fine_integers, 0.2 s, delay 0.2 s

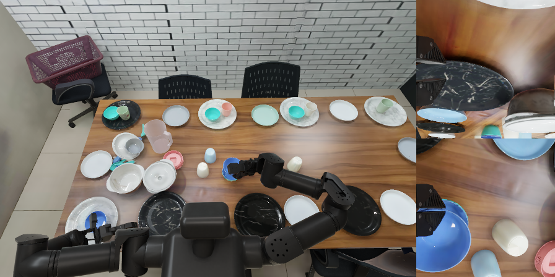R 416 -165 127, 17 31 -93, 97 12 22, 4. L 163 374 54, 32 -76 -57, 22 -53 82, 23. Camera -89 -24 1273, 55 0 -84, -1 -100 -1
41621,-16516,12679,-19593,-22984,-5459,369,16350,37416,5435,21460,4324,2227,2318

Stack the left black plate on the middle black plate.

41500,-16406,11553,-19570,-22974,-5390,0,16753,36517,3786,21455,4364,2246,2364
